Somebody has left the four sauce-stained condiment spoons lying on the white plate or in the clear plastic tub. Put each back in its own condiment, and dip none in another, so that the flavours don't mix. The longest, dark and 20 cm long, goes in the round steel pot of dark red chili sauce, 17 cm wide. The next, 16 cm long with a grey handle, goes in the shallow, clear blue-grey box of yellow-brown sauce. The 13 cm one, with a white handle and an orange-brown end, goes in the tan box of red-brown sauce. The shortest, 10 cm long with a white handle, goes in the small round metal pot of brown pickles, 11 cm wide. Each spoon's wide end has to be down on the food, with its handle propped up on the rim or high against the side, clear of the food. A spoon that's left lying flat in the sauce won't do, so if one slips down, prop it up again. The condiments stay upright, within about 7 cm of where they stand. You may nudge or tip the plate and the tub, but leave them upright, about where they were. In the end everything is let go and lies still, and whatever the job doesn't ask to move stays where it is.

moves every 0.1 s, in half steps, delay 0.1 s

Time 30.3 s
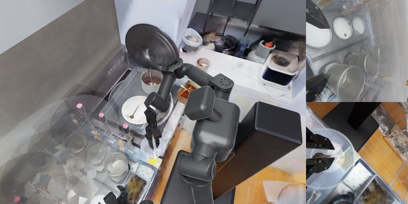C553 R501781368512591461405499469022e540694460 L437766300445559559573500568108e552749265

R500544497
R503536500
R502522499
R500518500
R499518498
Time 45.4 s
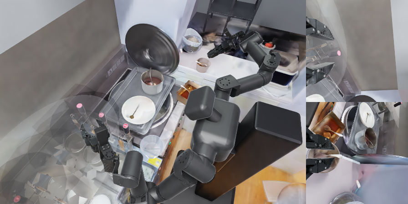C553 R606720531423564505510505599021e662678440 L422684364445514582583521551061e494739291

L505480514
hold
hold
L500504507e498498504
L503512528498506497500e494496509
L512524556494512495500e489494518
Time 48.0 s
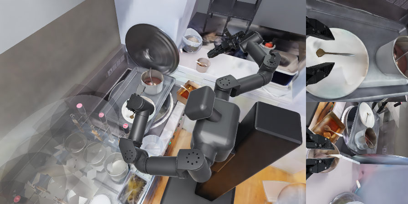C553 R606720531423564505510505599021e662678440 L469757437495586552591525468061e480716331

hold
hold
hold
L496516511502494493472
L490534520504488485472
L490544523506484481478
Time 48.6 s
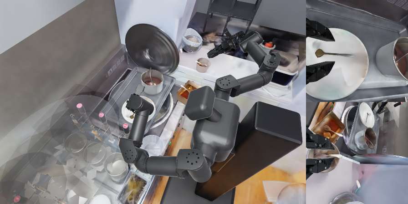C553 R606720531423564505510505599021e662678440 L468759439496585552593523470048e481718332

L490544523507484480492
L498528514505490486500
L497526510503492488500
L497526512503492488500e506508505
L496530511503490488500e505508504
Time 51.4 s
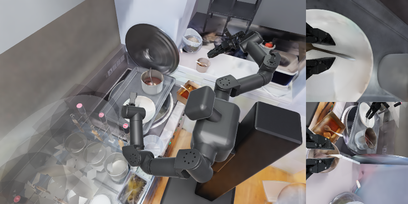C553 R606720531423564505510505599021e662678440 L466780444504581558599504487033e487727332

L499510498
L498508497
L499508496
L499508496
L499508496
L499508496
L499506496
L499506496
L500506497
L500506497
L499506496
L499506496
L500506497
L500506497
L499508496497498500482
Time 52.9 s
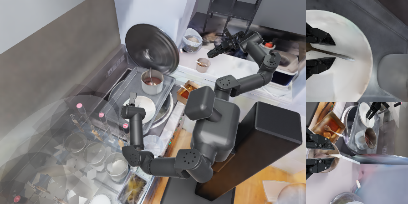C553 R606720531423564505510505599021e662678440 L466780445504581559599504487033e487727332

L499508496497498500482
L499510496497498500479
L496510495497498500487
L495510494497498500484
L494512492498498501488
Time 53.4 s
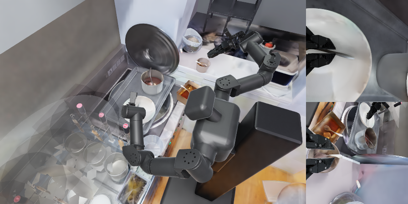C553 R606720531423564505510505599021e662678440 L467780445505581559599504487010e487727332

L494510492498498501492e492492493
L494510492497498500492e491492494
L494510492496498501492
L500500500500500500492
L500500500
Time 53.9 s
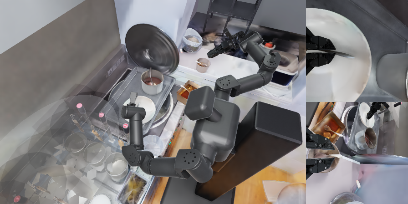C553 R606720531423564505510505599021e662678440 L467779445504580560599504487008e487727332

hold
hold
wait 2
L508490497498500504492
L515478496498500507492
L520460497499500508492
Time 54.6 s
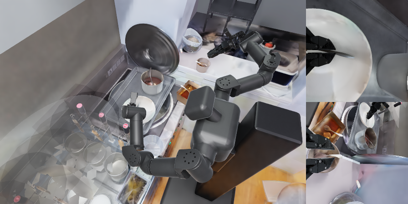C553 R606720531423564505510505599021e662678440 L467779444502581559599506488008e486727332

L520448500500500510492
L517438500501502512492
L516434501503502510492e482470503
L508454504502502506492e484474502
L495474504
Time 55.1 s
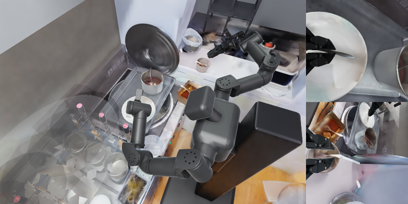C553 R606720531423564505510505599021e662678440 L472769443496582558598513487008e485724332

L500492503
L501494504
L501492504
L501492504
L501494504
L500496503
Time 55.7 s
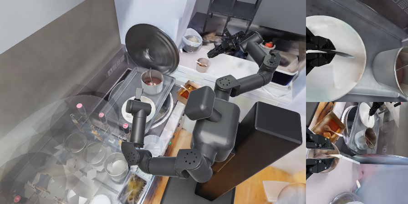C553 R606720531423564505510505599021e662678440 L471768443496582557598514487008e484723332

L500496503
hold
hold
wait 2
L499494498502502503492e498500494
L496482498507508512492e487490480
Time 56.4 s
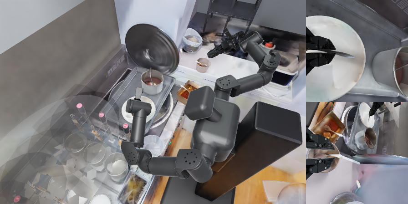C553 R606720531423564505510505599021e662678440 L471767443496581558598515487008e484722331

L496466495508516524492e474476462
L505458486510526533492e463462448
L522454476512534536492e459450428
L543464458512538533492e458440411
L568476437510540527492e464434402
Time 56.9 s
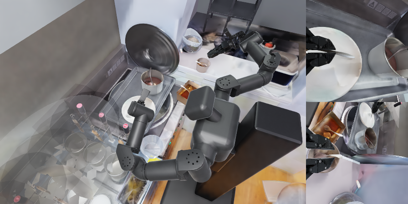C553 R606720531423564505510505599021e662678440 L474758440490573567588538471008e477714319

L589490416507540520492e474430395
L609500398506538511492e484430392
L620502390506532501492e497434392
L623498390505526494492e509444398
L619490398506520488492e516452408
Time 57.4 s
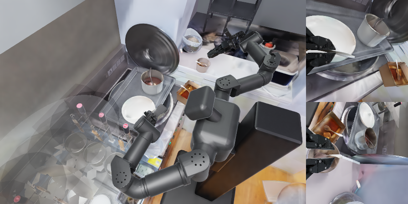C553 R606720531423564505510505599021e662678440 L499755418506567574570550449008e472699294

L605484414505514484492e520462423
L581484434504510485492e518474441
L548488461504506492492e512486463
L520496483e506494485
L505500496
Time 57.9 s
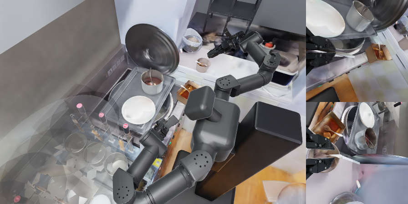C553 R606720531423564505510505599021e662678440 L519751402520562575570545444008e476691278

hold
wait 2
L502500496499498496492e504502495
L506502491502492486492e510512477
L505502484505484474492e524522455
L507504472506476461492e538530434
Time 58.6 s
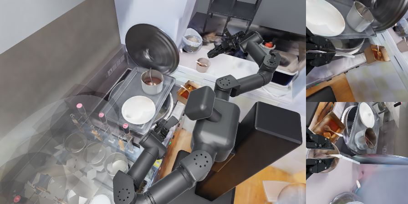C553 R606720531423564505510505599021e662678440 L520751402521561577573543446008e477692277

L500504463507466450492e555532416
L485502456510456443492e571528404
L465506446509446438492e589516398
L443512430506436438492e602498399
L418522411504426442492e611476404
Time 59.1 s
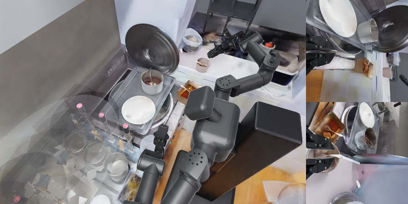C553 R606720531423564505510505599021e662678440 L515750391514543589599503483008e494697254

L400532387500420447492e616452415
L392546359495416454492e614428432
L390554330488414461492e608412451
L400556307484414469492e597400470
L413550295479420478492e580394490
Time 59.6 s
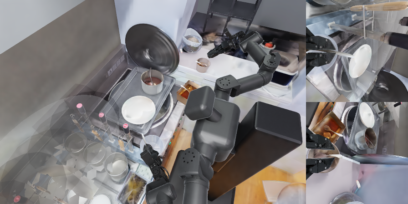C553 R606720531423564505510505599021e662678440 L487758358465547581578466553008e521682236

L434540292477428482492e564394505
L451526304476438488492e549402516
L468512331476450495492e534418519
L482502373482466499492e522440519
L494502425489480498492e511462514
